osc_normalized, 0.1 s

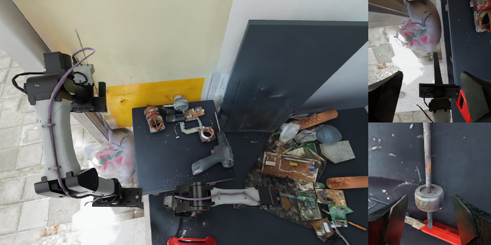R -11 13 39, 2 41 -91, 100 -4 0, 68. L 269 358 654, 46 2 -89, 2 -100 -1, 87. Camera -92 32 1255, 46 -1 -89, 1 -100 2

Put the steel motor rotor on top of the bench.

[-0.001, -0.003, -0.017, 0.000, 0.000, 0.000, -0.57, 0.000, 0.000, 0.000, 0.000, 0.000, 0.000, -1.00]
